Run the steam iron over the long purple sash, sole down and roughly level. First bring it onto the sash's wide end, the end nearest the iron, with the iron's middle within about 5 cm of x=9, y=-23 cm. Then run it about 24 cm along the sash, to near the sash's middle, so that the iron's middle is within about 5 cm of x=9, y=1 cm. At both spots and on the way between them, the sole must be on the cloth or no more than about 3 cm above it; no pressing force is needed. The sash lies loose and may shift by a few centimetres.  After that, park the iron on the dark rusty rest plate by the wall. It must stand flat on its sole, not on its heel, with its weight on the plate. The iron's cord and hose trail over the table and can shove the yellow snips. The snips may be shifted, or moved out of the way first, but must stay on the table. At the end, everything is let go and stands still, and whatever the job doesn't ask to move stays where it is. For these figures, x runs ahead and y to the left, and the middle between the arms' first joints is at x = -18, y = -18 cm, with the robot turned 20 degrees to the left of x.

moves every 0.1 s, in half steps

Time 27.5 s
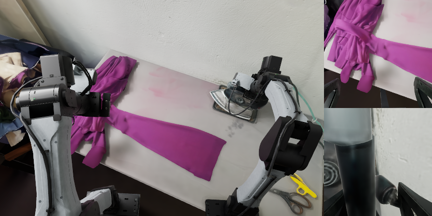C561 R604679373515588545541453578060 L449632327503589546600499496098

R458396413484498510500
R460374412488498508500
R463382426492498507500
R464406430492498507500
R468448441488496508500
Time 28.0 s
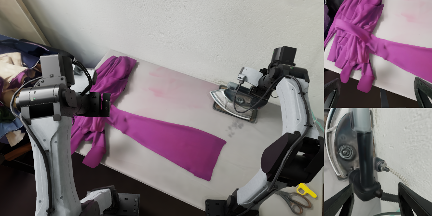C561 R602661365515588545542453578060 L449632327503589546600499496098

R471474451488496508500
R472482461490496508500
R474480467492496507500
R475480470494496506500
R476478472496496506500
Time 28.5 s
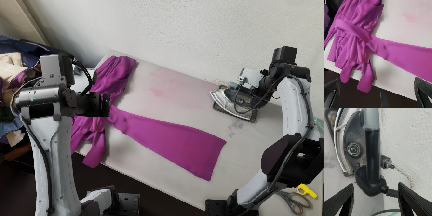C561 R601661362514590541542457580060 L449632327503589546600499496098

R479478475497498505500
R483480480
R488488489
R492500496
R494508500
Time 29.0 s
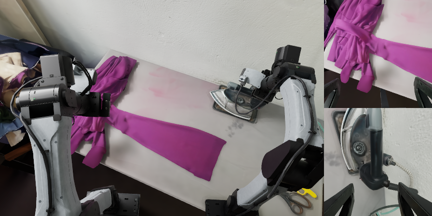C561 R599657359512590541543458580060 L449632327503589546600499496098

R496508501
R499508503
R499508503
R499506503
R499506503
R499506503
R501506502
R501506502
R503506501
R503506501
R503506501
R501506502
R501506502
R501506502
R502506499
